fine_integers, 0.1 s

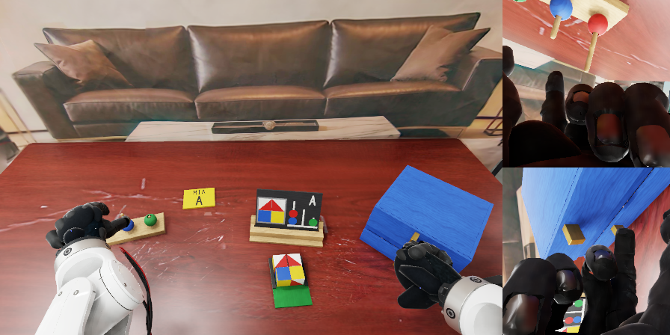R 409 -356 101, 19 -68 -71, -91 -39 13, 25, tips -52 -138 167, -25 -167 161, -30 -151 102, -14 -149 95, -3 -130 70. L 526 294 124, 75 -24 -62, 38 92 10, 39, tips -32 131 203, -14 171 193, -1 133 118, 2 131 100, 14 126 83. Camera 165 -9 616, 73 1 -68, 1 -100 0
40878,-35641,10072,21318,-13299,7587,2472,-5245,-13806,16706,-2524,-16672,16051,-3026,-15076,10172,-1378,-14920,9520,-261,-13009,6953,52606,29411,12406,4861,21909,-947,3936,-3215,13100,20264,-1441,17069,19292,-77,13328,11806,217,13130,9959,1416,12600,8332

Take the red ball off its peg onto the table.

40868,-35649,10069,21303,-13295,7598,2818,-5168,-13855,16705,-2477,-16595,16004,-3027,-15076,10171,-1386,-14915,9507,-262,-13009,6951,51703,32848,12721,5018,22336,-1362,4312,-3161,13132,20255,-1406,17014,19269,-89,13326,11787,216,13130,9959,1430,12593,8350
